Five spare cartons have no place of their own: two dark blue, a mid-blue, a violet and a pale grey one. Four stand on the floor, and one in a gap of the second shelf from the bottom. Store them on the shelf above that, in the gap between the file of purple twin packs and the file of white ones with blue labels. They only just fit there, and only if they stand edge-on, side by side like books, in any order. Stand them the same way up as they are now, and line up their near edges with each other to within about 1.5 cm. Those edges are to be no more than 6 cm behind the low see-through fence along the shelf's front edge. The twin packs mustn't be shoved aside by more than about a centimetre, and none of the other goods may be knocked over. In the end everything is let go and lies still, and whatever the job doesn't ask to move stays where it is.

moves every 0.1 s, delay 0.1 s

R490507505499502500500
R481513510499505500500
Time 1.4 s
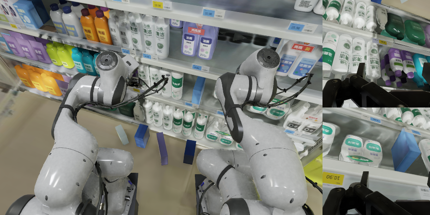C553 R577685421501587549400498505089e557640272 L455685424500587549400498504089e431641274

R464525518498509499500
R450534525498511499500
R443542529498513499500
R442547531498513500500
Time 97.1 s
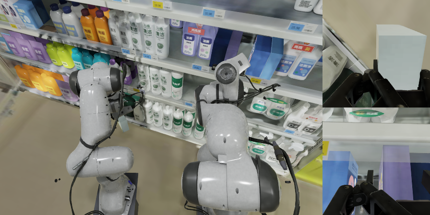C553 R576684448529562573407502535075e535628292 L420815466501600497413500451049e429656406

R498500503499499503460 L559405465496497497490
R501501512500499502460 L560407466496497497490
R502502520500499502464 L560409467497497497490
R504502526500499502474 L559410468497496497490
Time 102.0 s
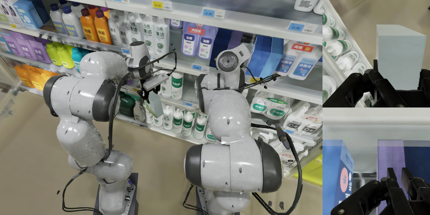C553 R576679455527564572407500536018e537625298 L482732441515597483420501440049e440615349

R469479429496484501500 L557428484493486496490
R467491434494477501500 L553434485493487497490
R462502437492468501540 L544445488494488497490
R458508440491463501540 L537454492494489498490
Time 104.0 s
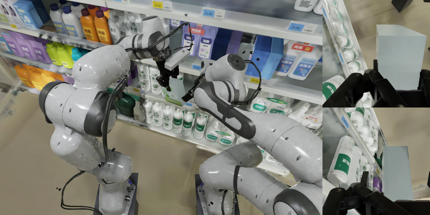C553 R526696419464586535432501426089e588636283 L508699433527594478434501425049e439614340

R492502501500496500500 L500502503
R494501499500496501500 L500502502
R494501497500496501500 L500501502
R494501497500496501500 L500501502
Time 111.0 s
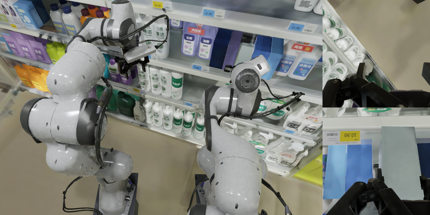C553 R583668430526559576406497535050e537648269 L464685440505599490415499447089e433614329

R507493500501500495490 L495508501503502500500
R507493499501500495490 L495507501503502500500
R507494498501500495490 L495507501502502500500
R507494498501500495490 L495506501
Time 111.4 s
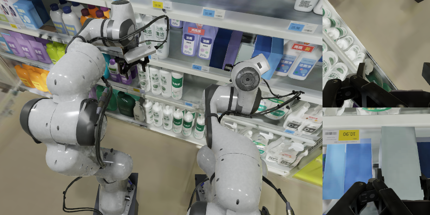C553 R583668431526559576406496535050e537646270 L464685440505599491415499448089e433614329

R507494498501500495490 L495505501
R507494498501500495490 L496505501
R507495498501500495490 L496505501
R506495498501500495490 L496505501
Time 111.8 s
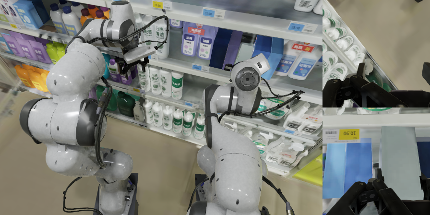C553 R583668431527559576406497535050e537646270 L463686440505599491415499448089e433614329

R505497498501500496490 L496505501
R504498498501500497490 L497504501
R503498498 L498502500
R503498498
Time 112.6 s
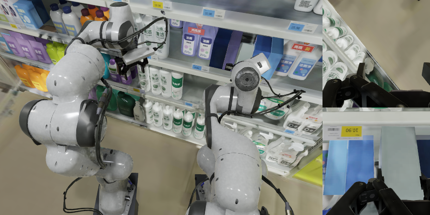C553 R584667431528558576406499535050e536646271 L462687440505600492414500449089e433614328

R502499498
R502500498
R501500498
R501500498
R501500498
R501500498
R502500498
R505500507
R508501516
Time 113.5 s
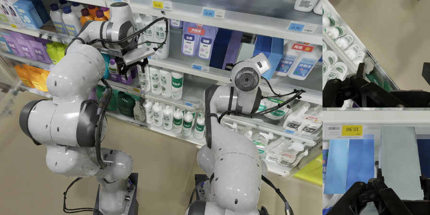C553 R584666431529557577407499535050e536646271 L462687440505600492414500449089e433614328

R511502528501499498490
R514504538
R518504549501498497490
R521504557502499497490
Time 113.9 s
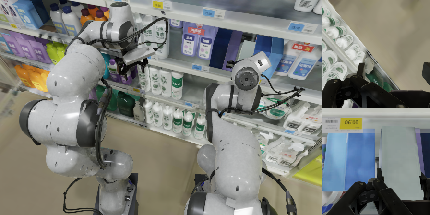C553 R587666437530554579407500535050e537640277 L462687440505600492414500449089e433614328

R520505555502499497490
R519506551502499498490
R514516538500499499490
R509524526498499500490
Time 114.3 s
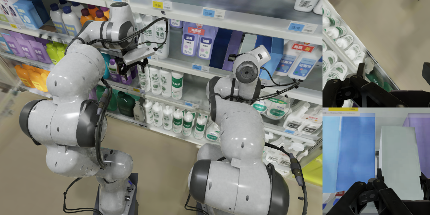C553 R592667450531551581406500535050e539627291 L462687440505600492414500449089e433614328

R505530515495499501490
R503532509493499501490
R502527505492499502490
R501523503491499502490
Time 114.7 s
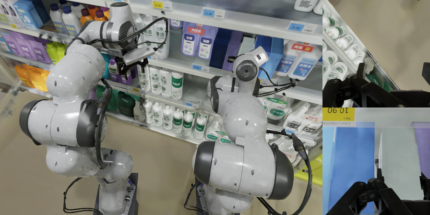C553 R593675454529554579406500535050e542622300 L462687440505600492414500449089e433614328

R501520502491499502490
R500518501490499502490
R500512501492499502490
R500507501494499501490
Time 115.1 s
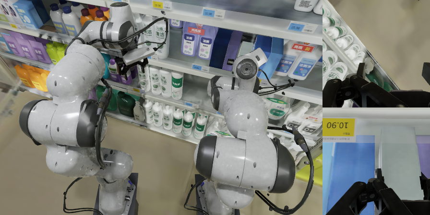C553 R594682455528560575406500535050e543621303 L462687440505600492414500449089e433614328

R500504500496499501490
R500503500496499500490
R499503499496499500490
R499503499497499500490
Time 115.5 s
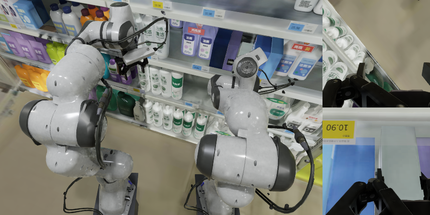C553 R594682455528561574406500535050e544620303 L462687440505600492414500449089e433614328

R499502499497499500490
R499502499497499500490
R499502499497499500490
R499502499497499500490
R499502499497499500490
R499502500
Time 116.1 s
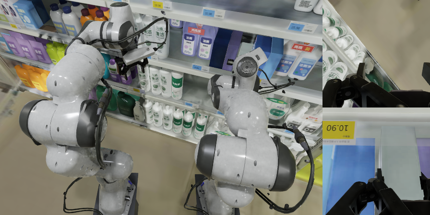C553 R594683455528562573406501535050e544620303 L462687440505600492414500449089e433614328

hold
hold
hold
hold
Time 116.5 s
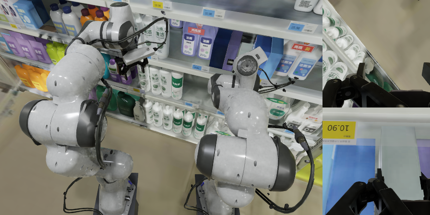C553 R594683455528563572406501535050e544620303 L462687440505600492414500449089e433614328

hold
hold
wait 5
R500501499500500501521
R500501499500500501521
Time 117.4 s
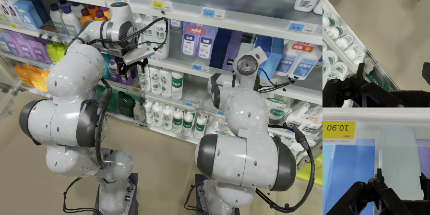C553 R594683455527563572406501534050e544620303 L462687440505600492414500449089e433614328

R500501499500500500521
R500502498500500500514
R496505486499500500505
R492507476
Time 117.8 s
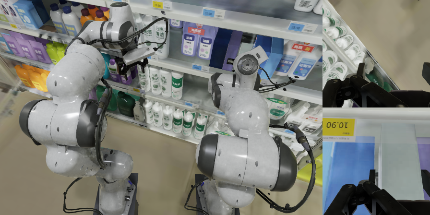C553 R594682456527563573406501534071e544621303 L462687440505600492414500449089e433614328

R488508464499501501500
R485509454
R486509454
R488509458
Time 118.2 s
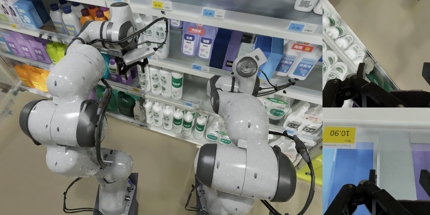C553 R591682450527564572406502534071e543623297 L462687440505600492414500449089e433614328

R492510469500502502460
R495511478500502502460
R500511493500502502460
R503512505500502502461
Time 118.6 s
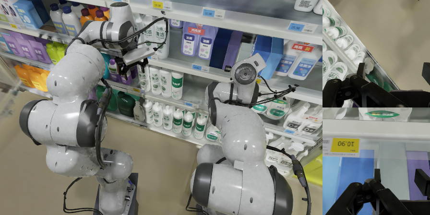C553 R589682444527564572406502533053e541628289 L462687440505600492414500449089e433614328

R507512514500502502470
R509511521500502502479
R512509527501502502488
R514508529501502501500
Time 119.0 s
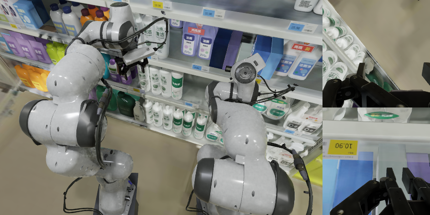C553 R589684446526565572406502533019e542626292 L462687440505600492414500449089e433614328

R516508528501503501500
R515508525501503501500
R512506518
R509505512
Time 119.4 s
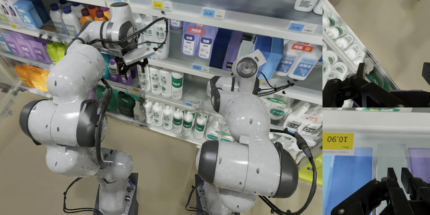C553 R592685453526565571406501533018e544622300 L462687440505600492414500449089e433614328

R507504506
R506503503
R505503501
R505503501
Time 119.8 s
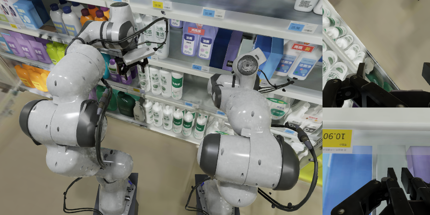C553 R592686455525566571406500533018e545620304 L462687440505600492414500449089e433614328

R505503501
R505503501
R505503501
R505503501
R504503500
R503504499
R501503498
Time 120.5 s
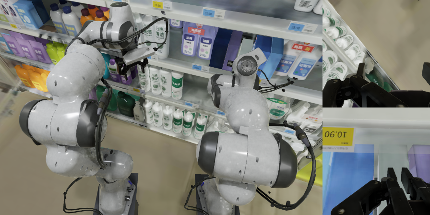C553 R594686456527565571406501534018e545620305 L462687440505600492414500449089e433614328

R500502498
R499502498
R499502498
R499502498
R499502498
R499502498
R499502498
R499502498
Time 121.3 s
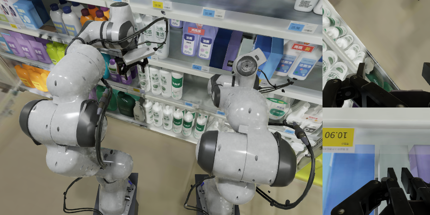C553 R594686456527564571406501535018e544620305 L462687440505600492414500449089e433614328

R499502498
R500501498
hold
hold
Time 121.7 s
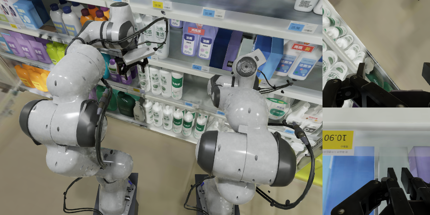C553 R594687455527564571406500535018e544620305 L462687440505600492414500449089e433614328

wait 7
R496492488
R492485477
R484474457
R477466440
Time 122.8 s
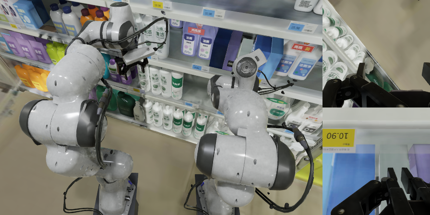C553 R594684454528564572407500536018e543622301 L462687440505600492414500449089e433614328

R471461429497499501540
R468460423497498501540
R470465428498498501540
R473472437498498502540
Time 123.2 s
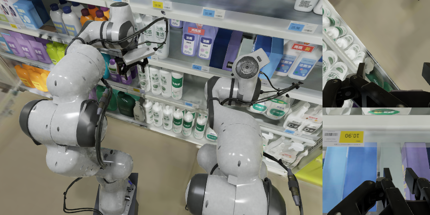C553 R588673437529565570407501537034e537636281 L462687440505600492414500449089e433614328

R479482452498497502540
R484490465498497502540
R489497479498497502533
R492501489498497502525
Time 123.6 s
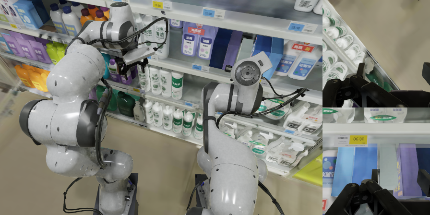C553 R583665424529565570407501538069e534652267 L462687440505600492414500449089e433614328

R494503494498497502516
R495504497497497501507
R495504497497497501500
R495503498497497501500
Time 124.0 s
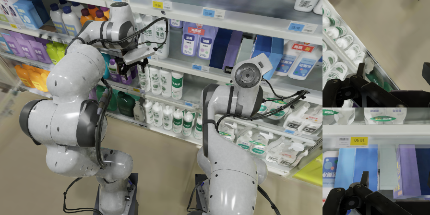C553 R582665422529565570407501538090e534654266 L462687440505600492414500449089e433614328

R495503498497497501500
R495502498497497501500
R495502498497497501500
R495502498497497501500
R495502498497497501500
R495502498497497501500
R495501498498497501500
R496499499
R498498499
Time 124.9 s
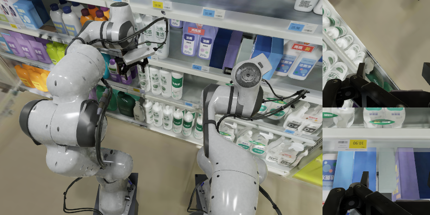C553 R581667422527567569407501536090e535654266 L462687440505600492414500449089e433614328

R499497499
R500497499
R500497499
R500497499
R500497499
R500497500
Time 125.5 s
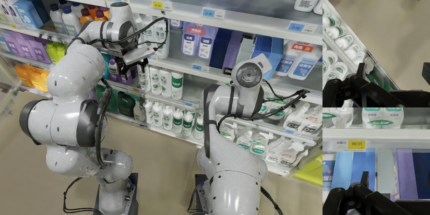C553 R581667422527567569406501535090e536654265 L462687440505600492414500449089e433614328

R500497500
hold
hold
hold
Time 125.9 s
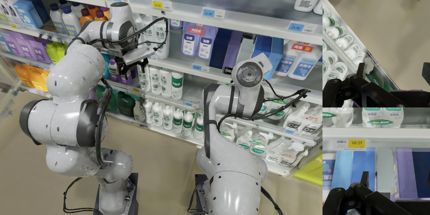C553 R581666422527567570406501535090e536654265 L462687440505600492414500449089e433614328

hold
hold
hold
hold
